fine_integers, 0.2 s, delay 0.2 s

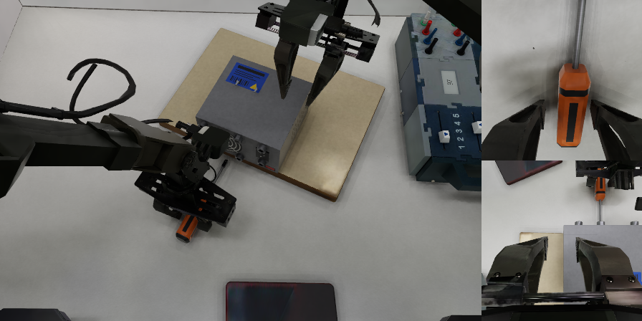R 362 -64 211, -46 21 -86, 42 91 0, 30. L 242 104 18, -8 2 -100, -43 -90 1, 44. Camera 22 -6 677, 44 4 -89, 2 -100 -4
36197,-6434,21069,-5631,-25567,-1484,2985,24224,10368,1793,-30559,6861,1248,4357

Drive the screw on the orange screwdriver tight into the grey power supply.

36194,-6435,21065,-5631,-25566,-1483,2994,23607,10922,5779,-30518,6852,1225,4506
